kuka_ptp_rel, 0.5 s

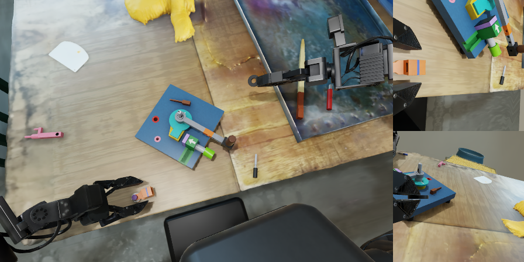R joints 86 -97 -84 -100 -133 51 13, 442 -225 170, 31 82 -49, 18 -55 -81, 6. L joints 3 120 -37 -139 49 -12 -22, 234 186 69, 6 -69 -72, -100 -8 -1, 52. Camera 170 38 709, 31 -8 -95, -25 -97 0

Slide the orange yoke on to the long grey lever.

R: GRIP(0.2)
L: PTP_REL {A1 1.67, A2 -2.03, A3 1.92, A4 -0.32, A5 -0.59, A6 2.27, A7 0.87}
L: GRIP(52.2)
